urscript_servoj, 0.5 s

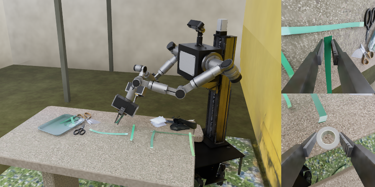R joints 131 -78 -113 -97 33 92 -3, 475 -148 82, 51 35 -79, 57 -82 0, 41. L joints -140 -114 116 -48 -2 77 -90, 640 92 78, 38 -20 -90, 73 -54 42, 13. Camera 1026 1618 851, -32 -88 -34, -94 34 0
servoj([2.2933, -1.3689, -1.9638, -1.6867, 0.5744, 1.5975, -0.0555]) # right
rq_move(142) # right
servoj([-2.4415, -1.9887, 2.0170, -0.8376, -0.0351, 1.3387, -1.5649]) # left
rq_move(219) # left

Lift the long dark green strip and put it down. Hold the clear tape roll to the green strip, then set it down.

servoj([2.3038, -1.3861, -1.9737, -1.6663, 0.5542, 1.5875, -0.0483]) # right
rq_move(159) # right
rq_move(240) # left
